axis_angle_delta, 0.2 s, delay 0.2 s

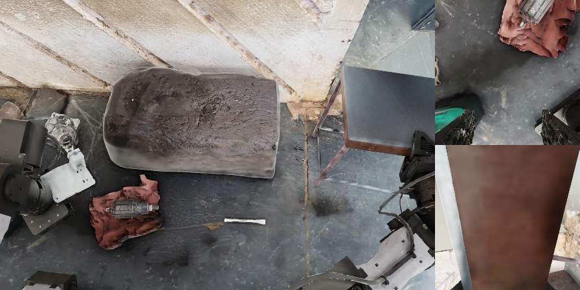R 326 -432 225, 97 0 -22, -22 4 -97, 28. L 159 231 204, 19 3 -98, -75 -63 -17, 51. Camera -55 -81 963, 42 3 -91, 7 -100 0

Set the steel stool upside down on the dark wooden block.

right position: 0.0 0.5 4.1; rotation: -0.85 0.51 0.12 3.9; gripper: 0.0
left position: 0.0 0.0 0.0; rotation: -0.09 0.97 -0.22 0.1; gripper: 5.2
